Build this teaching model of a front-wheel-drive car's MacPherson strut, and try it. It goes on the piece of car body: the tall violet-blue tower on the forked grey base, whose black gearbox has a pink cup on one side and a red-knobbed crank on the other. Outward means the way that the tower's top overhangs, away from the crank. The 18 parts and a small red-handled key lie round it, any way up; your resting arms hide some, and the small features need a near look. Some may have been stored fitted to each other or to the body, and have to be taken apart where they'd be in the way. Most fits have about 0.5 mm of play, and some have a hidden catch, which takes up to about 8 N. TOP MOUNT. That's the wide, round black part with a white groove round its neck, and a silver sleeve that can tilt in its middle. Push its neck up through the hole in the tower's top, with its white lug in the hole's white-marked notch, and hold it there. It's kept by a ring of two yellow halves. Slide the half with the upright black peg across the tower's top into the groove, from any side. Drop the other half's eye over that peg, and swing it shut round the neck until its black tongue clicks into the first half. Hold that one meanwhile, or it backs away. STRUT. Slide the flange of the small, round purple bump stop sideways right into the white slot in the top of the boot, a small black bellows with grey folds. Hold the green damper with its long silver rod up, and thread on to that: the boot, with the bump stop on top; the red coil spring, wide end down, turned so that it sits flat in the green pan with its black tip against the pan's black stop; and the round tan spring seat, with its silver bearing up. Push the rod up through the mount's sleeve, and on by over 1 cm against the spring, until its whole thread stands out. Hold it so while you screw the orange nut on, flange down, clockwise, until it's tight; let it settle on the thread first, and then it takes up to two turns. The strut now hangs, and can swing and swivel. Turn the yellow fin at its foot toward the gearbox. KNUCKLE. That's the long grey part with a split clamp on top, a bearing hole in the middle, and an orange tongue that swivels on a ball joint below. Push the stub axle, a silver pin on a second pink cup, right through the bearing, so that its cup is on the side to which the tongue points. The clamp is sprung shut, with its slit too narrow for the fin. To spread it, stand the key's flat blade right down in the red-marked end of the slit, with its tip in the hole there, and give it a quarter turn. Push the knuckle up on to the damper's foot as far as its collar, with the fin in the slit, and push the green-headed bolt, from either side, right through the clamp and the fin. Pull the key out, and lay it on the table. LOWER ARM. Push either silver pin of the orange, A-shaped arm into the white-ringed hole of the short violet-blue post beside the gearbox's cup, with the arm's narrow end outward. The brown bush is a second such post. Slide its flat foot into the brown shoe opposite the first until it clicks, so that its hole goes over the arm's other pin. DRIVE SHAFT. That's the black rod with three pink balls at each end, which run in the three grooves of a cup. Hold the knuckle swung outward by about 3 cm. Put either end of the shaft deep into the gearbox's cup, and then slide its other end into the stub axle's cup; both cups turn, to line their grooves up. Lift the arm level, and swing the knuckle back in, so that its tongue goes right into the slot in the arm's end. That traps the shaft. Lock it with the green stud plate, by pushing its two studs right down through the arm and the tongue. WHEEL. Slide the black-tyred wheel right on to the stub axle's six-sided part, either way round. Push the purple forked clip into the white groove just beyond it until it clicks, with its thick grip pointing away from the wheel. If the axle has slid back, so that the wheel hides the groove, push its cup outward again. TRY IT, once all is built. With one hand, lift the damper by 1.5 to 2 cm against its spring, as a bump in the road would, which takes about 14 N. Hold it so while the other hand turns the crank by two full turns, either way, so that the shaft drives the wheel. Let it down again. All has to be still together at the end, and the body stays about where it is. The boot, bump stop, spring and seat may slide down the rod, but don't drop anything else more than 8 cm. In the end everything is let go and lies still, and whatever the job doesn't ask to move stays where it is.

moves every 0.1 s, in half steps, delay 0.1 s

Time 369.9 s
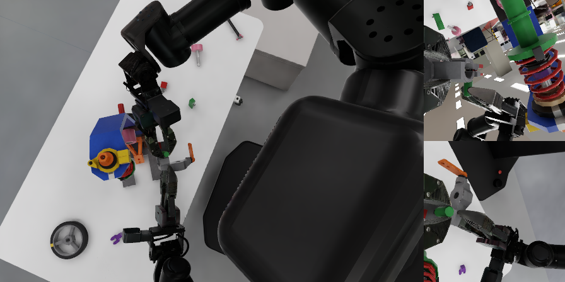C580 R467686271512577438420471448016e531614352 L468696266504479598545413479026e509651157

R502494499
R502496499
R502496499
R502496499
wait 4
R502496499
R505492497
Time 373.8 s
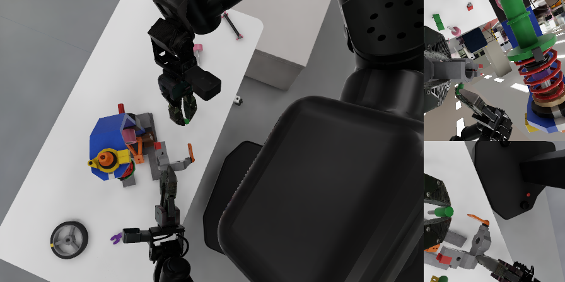C580 R481684297502590456430470435016e551603362 L468697266503479598545413479026e509651157

R520512539507498505490
R520512539509496504490
R525516553512494509490
R530520566513494511490
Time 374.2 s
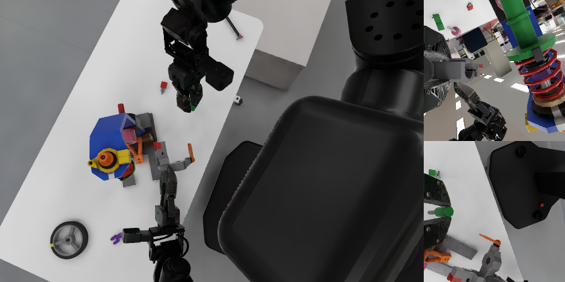C580 R485687307498593464434471431016e558599363 L468697266503479598545413479026e509651157

R521512538507496505490
R519516535510496506490
R521526550515494510490
R531532560515494510490
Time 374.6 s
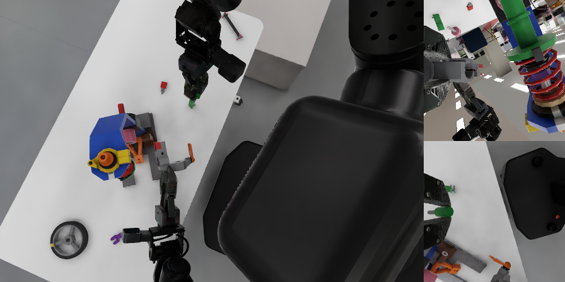C580 R488691318492596472438473426016e564596364 L468697266503479598545413479026e509651157

R523520533507496505490
R523528529510496506490
R520542539516492512490
R531550547517494511490
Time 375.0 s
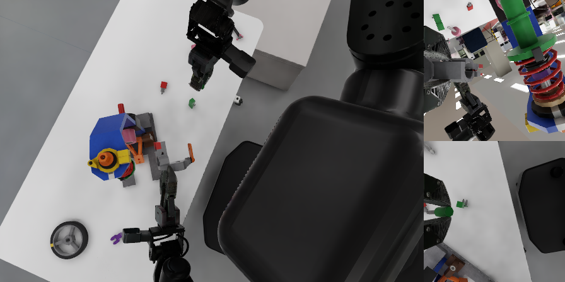C580 R491696328485597481443476421016e570594364 L468697266503479598545413479026e509651157

R527554540517494511490
R526562534517492511490
R525560525515492510490
R526562522517494509490
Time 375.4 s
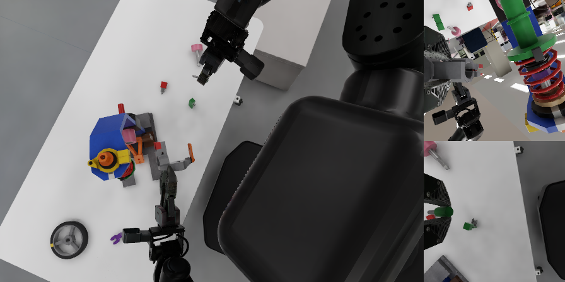C580 R493707337475597494450481415016e574593363 L468697266503479598545413479026e509651157

R524566523518492513490
R525566516515492510490
R528564517514494508490
R520558519514494508490
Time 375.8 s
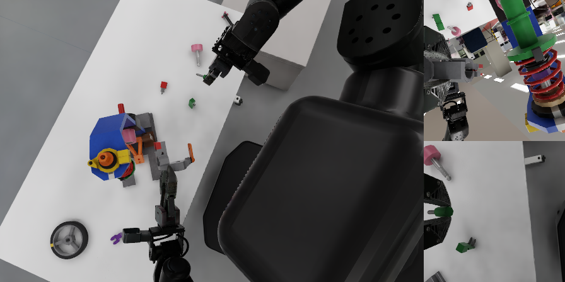C580 R496718344465594505456489411016e575596362 L468697266503479598545413479026e509651157

R523552512510494506490
R518542508507496505490
R516532505506498503490
R513528502505498502490
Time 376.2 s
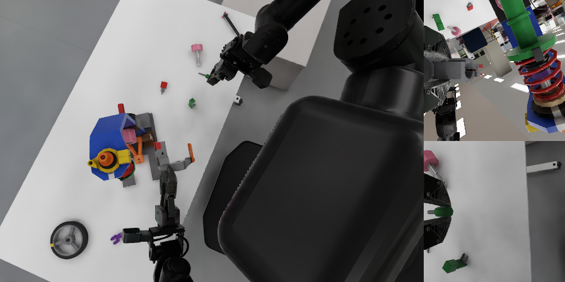C580 R498726348459590512459494409016e575600361 L468697266503479598545413479026e509651157

R510524501504498503490
R508520502504498503490
R510520501503498501490
R508518502503498501490
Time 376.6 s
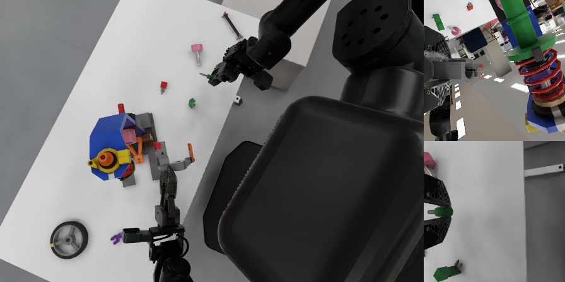C580 R498730350457589515461496408016e575603361 L468697266503479598545413479026e509651157

R508518502504498503490
R509518500504498503490
R510514497
R507508496
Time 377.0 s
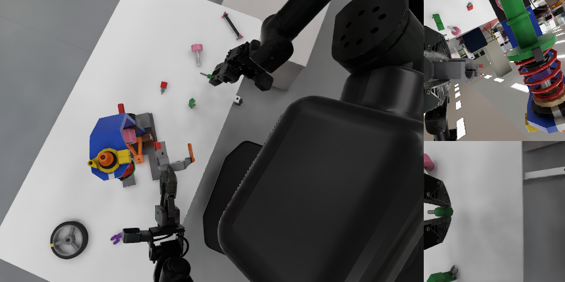C580 R499733351454587517462498408016e574605360 L468697266503479598545413479026e509651157

R504504495
R503504494
R503504494
R503502496
hold
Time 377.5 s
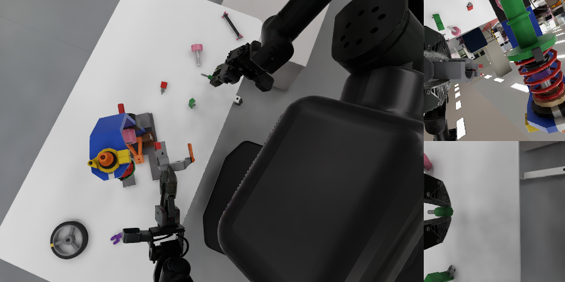C580 R499733350455588516462498408016e574605360 L468697266503479598545413479026e509651157

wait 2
R502512499
R502522499503500501490
R501524497
R503520498
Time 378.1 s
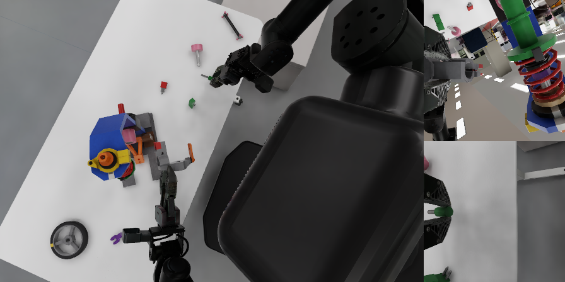C580 R499736350454587517462498408016e574607360 L468697266503479598545413479026e509651157

R500514500501500502490
R500510500
R502512499
R500514500
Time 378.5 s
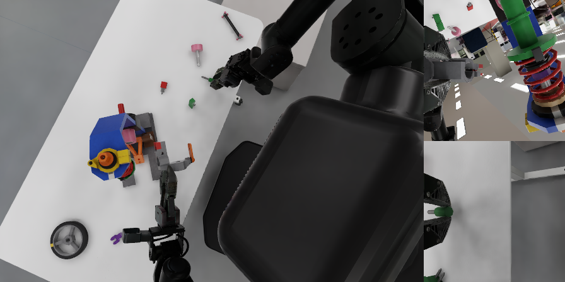C580 R500739350454587518462499408016e573609359 L468697266503479598545413479026e509651157

R500514500
R500508500
R502504499
R503504498
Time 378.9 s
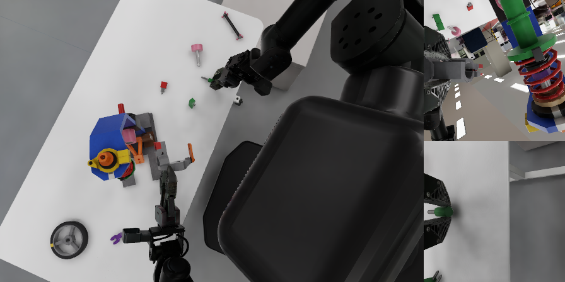C580 R499740350453587518462499408016e572611358 L468697266503479598545413479026e509651157

R503504498
R503504498
R503504498
R503504498
R503504498
R503504498
R503504498
R503504498
R503504498
R503504498
R502502499
R502500499
R502500499500500500517
R502500499500500500517
R502502499500500500515
R500500500500500500506
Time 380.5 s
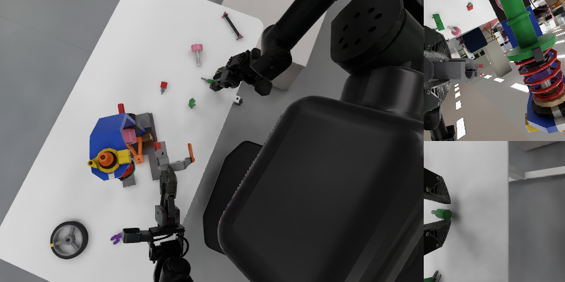C580 R499740350453587518462499408028e572611358 L468697266503479598545413479026e509651157

hold
hold
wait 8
R508486498 L502500499499502507490
R515472494 L502500499498504517490
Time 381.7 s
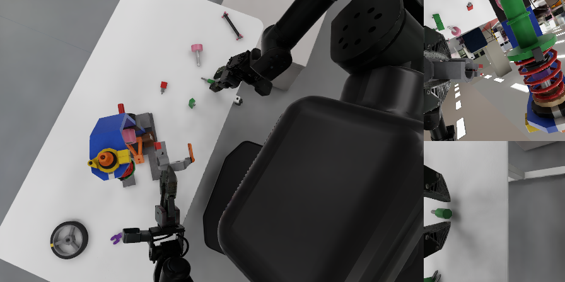C580 R500740350453587518462498408031e573610359 L468697266504479598545413479026e509651157

R517454493499506498500 L501500497497506527490
R515444490496510497500 L500498496495506532490
R481460495491522496500 L502496495496508534490
R455484502487532493500 L502498495496508534490
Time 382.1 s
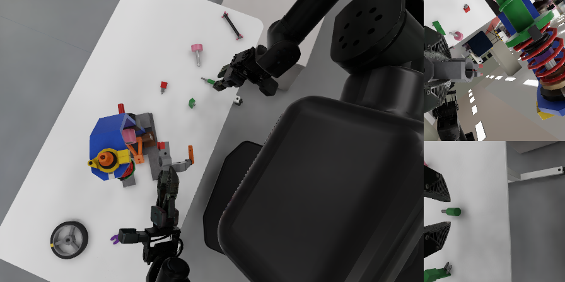C580 R503732348457588519456497410031e575605360 L469697266512483598561423479026e507651156

R435490497487534498500 L500498496494508535490
R436492499489534497500 L500498496494508535490
R437494498488534495500 L499496494496508534490
R434494500488534495500 L502498495496508534490
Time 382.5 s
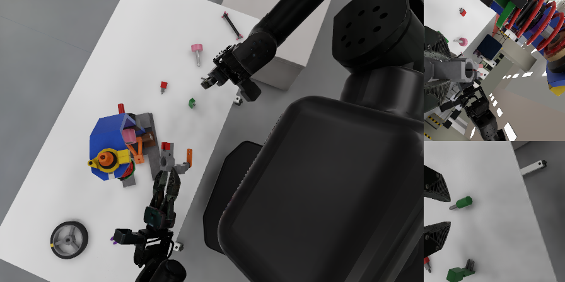C580 R494731348467592520434493425031e570608360 L470697265522491597577440477026e505649154

R436494501488534495500 L500498496494506535490
R436494501486534496500 L500498496496506534490
R436494501488534495505 L501498493496508534490
R437494503488536495505 L502500495493508533490
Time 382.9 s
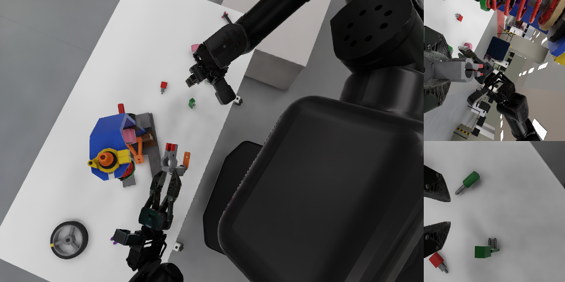C580 R483730348478596518417491445032e562613358 L470697264528500596588460475026e503648152

R436494499488536495505 L500496496494508535490
R437494503488536495500 L502494495496508534490
R437494498489536497500 L499496494496508534490
R439494502488536495500 L501498493496508534490
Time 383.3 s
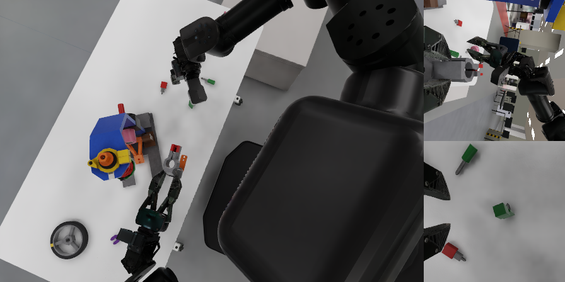C580 R473730348488598514405492470036e552619355 L471697262532512594594482470026e500645149

R440496499487534493500 L500496496497506527490
R442494503489532497500 L501496497497504520490
R459494500493522499500 L499498498500502512490
R469496501495518498500
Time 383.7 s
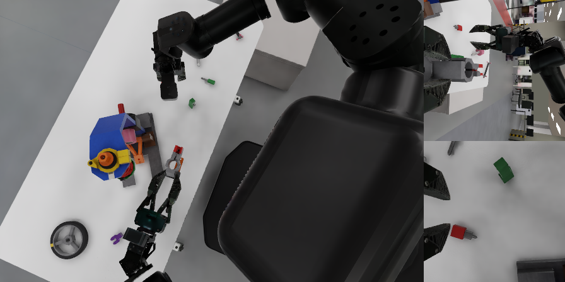C580 R463729347494600507400495493037e542623350 L471696262533520592594498467026e499643146

R471498502494518497500
R470498500494518497500
R476498502496516497500
R482498501497510499500
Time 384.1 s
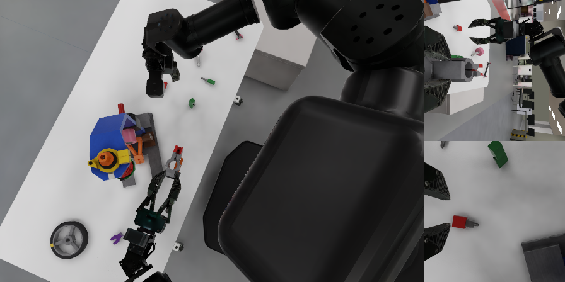C580 R458729348498600504400497505037e537625347 L471696262533520592594499467026e499643146

R484498500497510499500
R482498501496510497500
R481496499496510497500
R481496499497510499500
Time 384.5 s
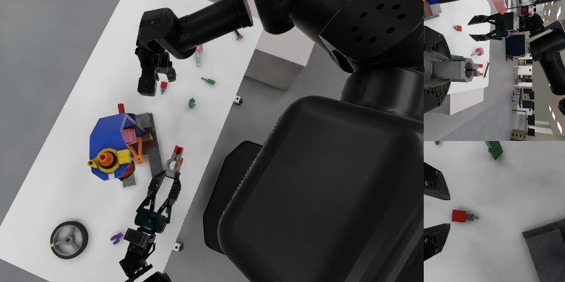C580 R455729348499600501401499512037e533625345 L471697262533520592594499467026e499643146

R488498500498506501500
R494498501
hold
hold
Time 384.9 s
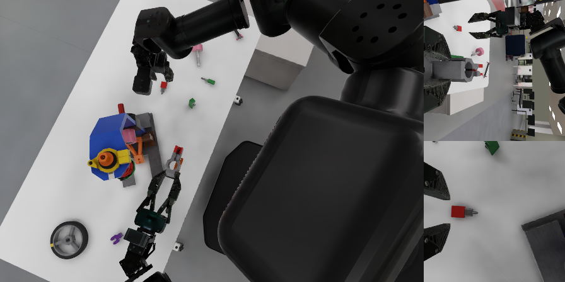C580 R453729348500600500401500515037e531626344 L471697262533520592594499467026e499643146

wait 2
R497516499502508499500
R499530498503512498500
R502524495503508498500
R503522498
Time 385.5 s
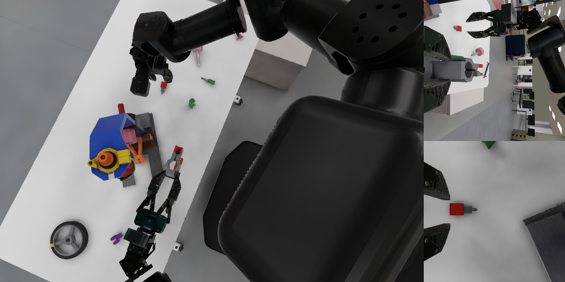C580 R452732348500600502402500520037e530627342 L471697262533520592594499467026e499643146

R503526501
R506526499
R506522499502502499500
R504520500
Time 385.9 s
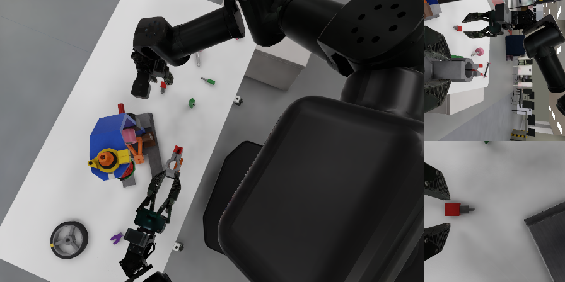C580 R452736348500600502402499522037e528629340 L471697262533520592594499467026e499643146

R504516500
R504516500
R504516500
R503516498
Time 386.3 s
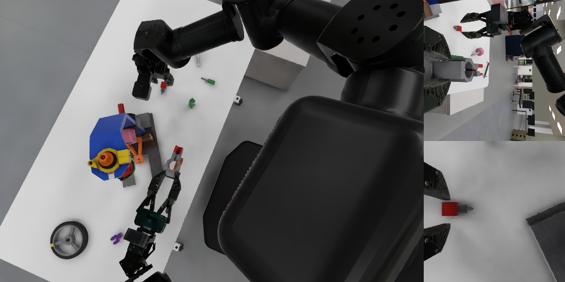C580 R452738348500600503403499523037e527629338 L471697262533520592594499467026e499643146

R503510498
R503506498
R504504500500500500463
R504504500500500500463
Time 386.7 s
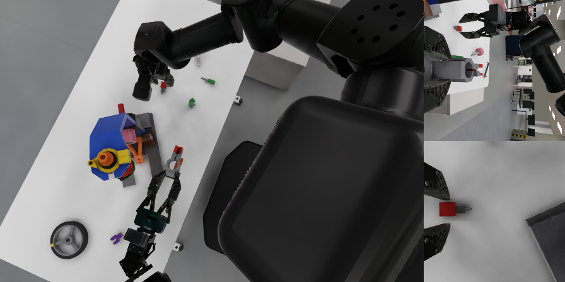C580 R452740348500600503403499523032e526630337 L471697262533520592594499467026e499643146

R504502500500500500473
R503502501500500500478
R503502501499500498478
R503502501499500498478
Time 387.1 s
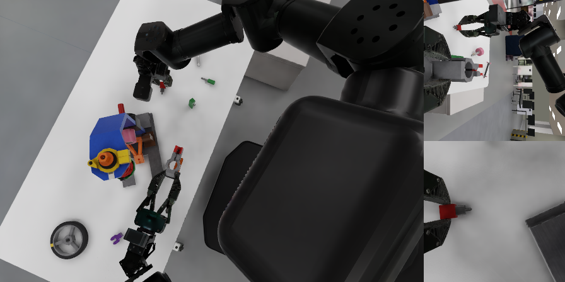C580 R453740347500600502403499522022e527630337 L471697262533520592594499467026e499643146

hold
hold
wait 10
R503484501
R503466501
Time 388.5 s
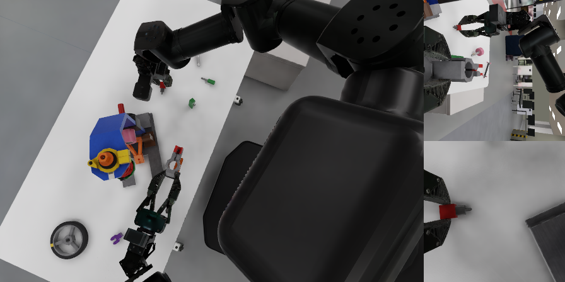C580 R453739347500600502403500522022e527630338 L471697262533520592594499467026e499643146

R499456503
R497454504
R496470505
R493486504
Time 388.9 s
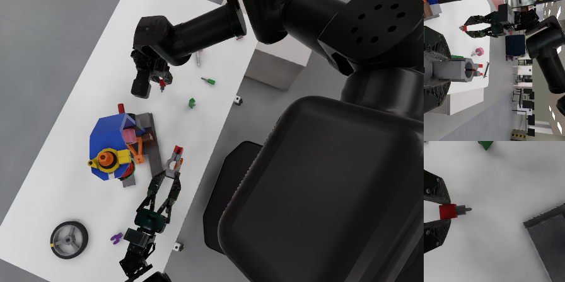C580 R454733347501600502403501522022e530628341 L471697262533520592594499467026e499643146

R497496502
R497496502
R497496502
R497496502
R497496502
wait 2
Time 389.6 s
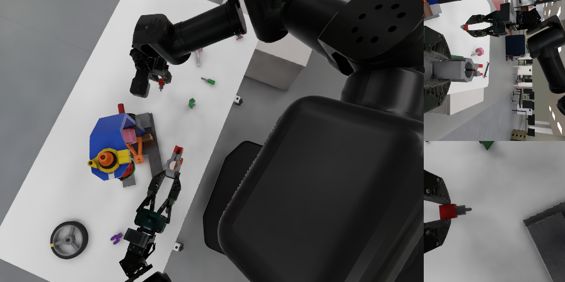C580 R453732347501600502403500522022e530627342 L471697262533520592594499467026e499643146

hold
R498494508503500501490e501498502
R489478534511498503490e501492506
R478456567521496504490e501484513
R469430597531496506490e496476518
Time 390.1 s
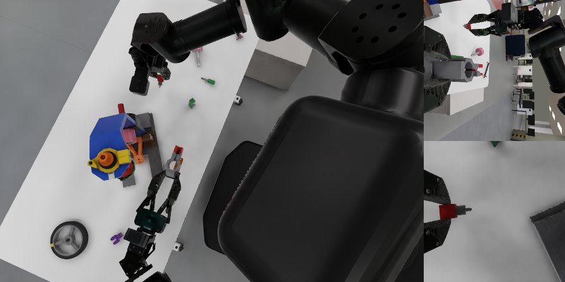C580 R452728352499600508402498521022e530626343 L471697262533520592594499467026e499643146

R461404623539496508490e497468524
R456378639544496510490e498462526
R456352648550498511490e500458530
R457326650553502514490e503454530
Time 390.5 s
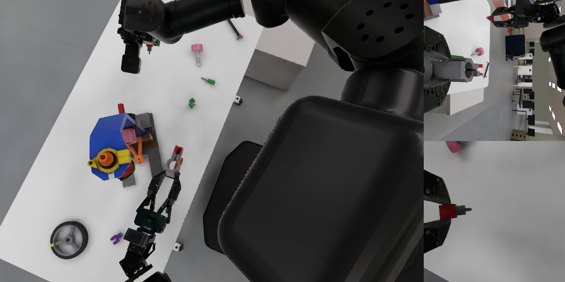C580 R444707379494593537402487516022e530620347 L471697262533520592594499467026e499643146

R464304646555504517490e505452529
R473290636556506519490e509452529
R486282622556508519490e510452526
R496280600554510518490e511452524
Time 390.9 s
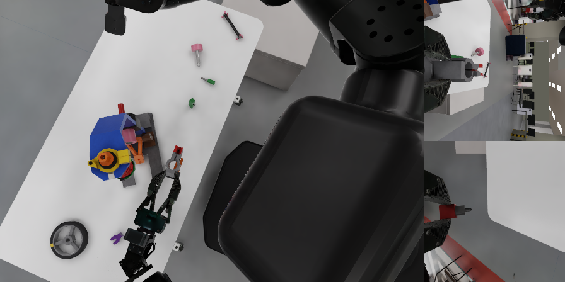C580 R438666409486568572405470510022e531611353 L471697262533520592594499467026e499643146

R506288581549510518490e513456523
R514304563545510519490e513460520
R521328546537510518490e514466517
R522360531531508515490e512472514
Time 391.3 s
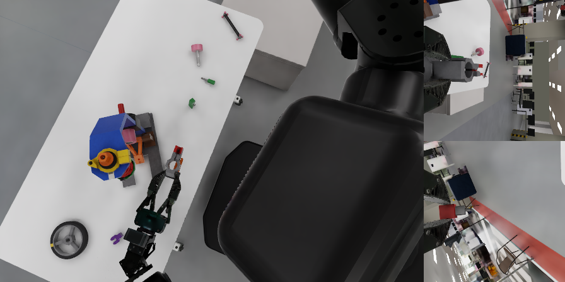C580 R440624425486537592411455504022e533602357 L471697262533520592594499467026e499643146

R520398519523506512490e510480510
R512440509513504507490e507488505
R504480503e503496501
hold
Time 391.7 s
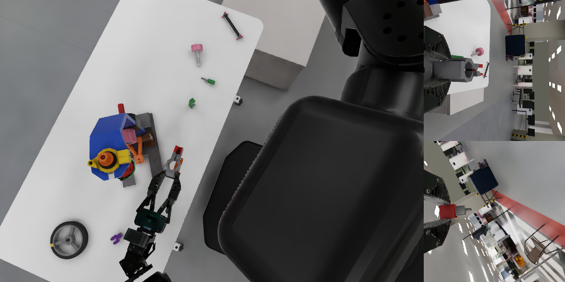C580 R443605428487522597414449500022e535599359 L471697262533520592594499467026e499643146

hold
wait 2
R497506495502498499490e502504499
R490520483505494493490e501512497
R481544465510490485490e501522493
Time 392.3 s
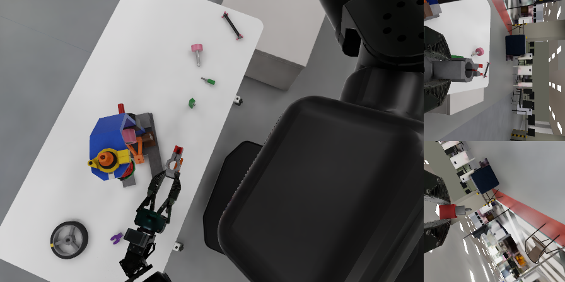C580 R443605428487521597414450499022e535599359 L471697262533520592594499467026e499643146

R473570444516486480490e499534489
R464596419519480473490e500546484
R462616395520474470490e504556482
R466632373522468469490e508562477
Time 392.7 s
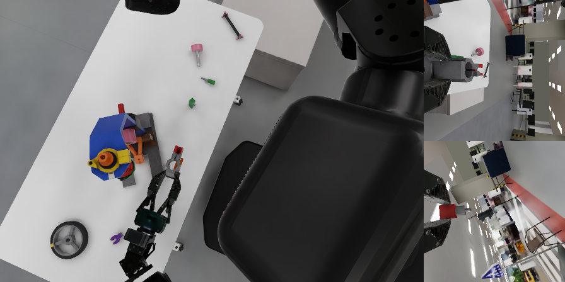C580 R437617415478510597409463483022e535606357 L471697262533520592594499467026e499643146

R474646350523464467490e515568473
R486658327523460467490e519572469
R502660307520456470490e526574465
R522660289517454472490e533574461
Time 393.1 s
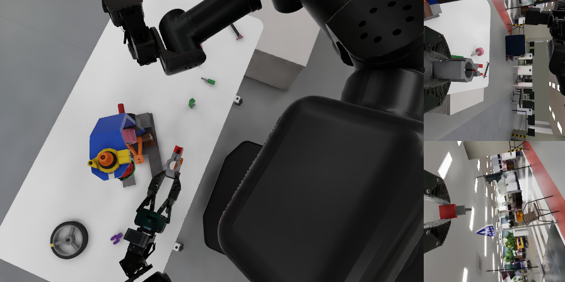C580 R432643384454498589412488454022e538619351 L471697262533520592594499467026e499643146

R543650277512452477490e538572458
R562634269508452482490e545568457
R580616270503452485490e550562454
R593592277499454489490e553556455
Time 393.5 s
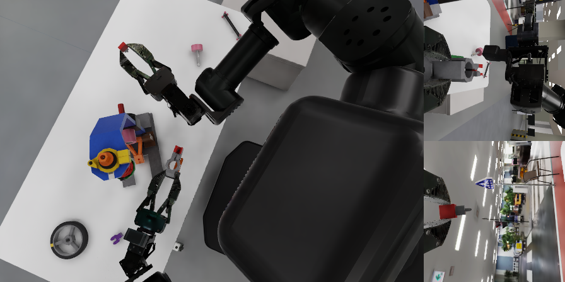C580 R441668339426496567432505426022e546633343 L471697262533520592594499467026e499643146

R601568291496460493490e553548455
R602546308494464494490e549542457
R598528331492468498490e547534460
R591512360490474499490e542526465
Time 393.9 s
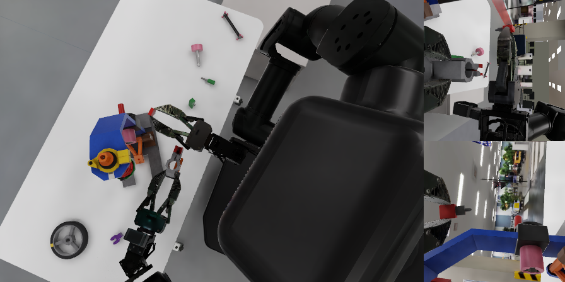C580 R459678298410499544456506410022e556642335 L471697262533520592594499467026e499643146

R577504388490480499490e536520471
R558498420493486499490e529514477
R536500453496492500490e516508484
R514502481e505504493
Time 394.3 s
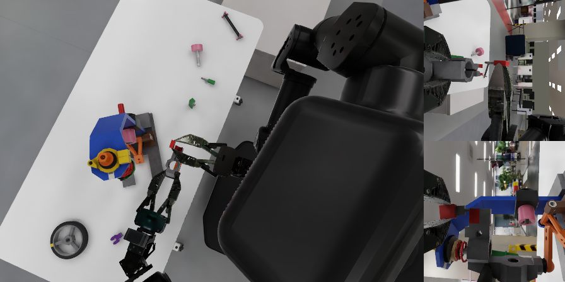C580 R473678278405500532468501405022e562645330 L471697262533520592594499467026e499643146

R503502494
R503502496
R503502496
R501502497
R501502497
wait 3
R503502501
R503502501496498497490
R503504501492496498490
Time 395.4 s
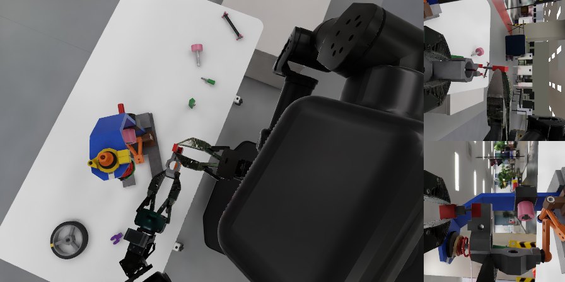C580 R474678276405500531469500405022e563646329 L471697262533520592594499467026e499643146

R503502501493496499490
R504504503493496499490
R504506503492496498490
R504512503
